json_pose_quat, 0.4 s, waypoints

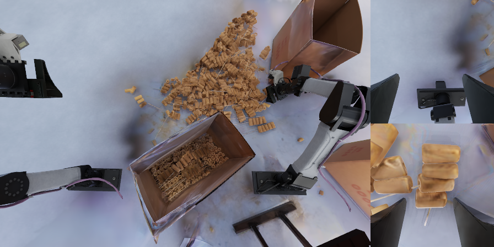R 466 -501 19, 36 19 -91, 53 -85 3, 65. L 272 457 412, 46 -2 -89, -3 -100 1, 87. Camera 53 6 830, 28 1 -96, 2 -100 -1
{"right": {"position": [0.466, -0.501, 0.019], "rotation": [0.044, -0.939, -0.272, -0.207], "gripper": 0.065}, "left": {"position": [0.272, 0.457, 0.412], "rotation": [0.006, 0.972, -0.013, 0.235], "gripper": 0.087}}

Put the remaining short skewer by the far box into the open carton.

{"right": {"position": [0.466, -0.500, 0.019], "rotation": [0.047, -0.938, -0.271, -0.210], "gripper": 0.052}}
